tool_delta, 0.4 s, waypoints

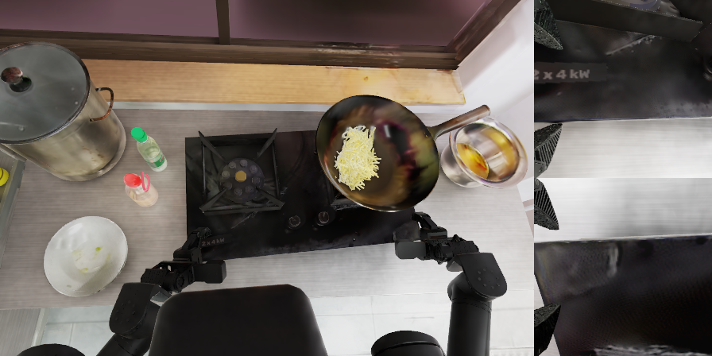R 559 988 181, 10 92 37, -11 -36 93, 81. L -86 975 123, 37 83 41, 12 40 -91, 84. Camera 1076, 7 94 34, 100 -8 0

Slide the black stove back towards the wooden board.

R508540493491501499499 L497459493509500502496
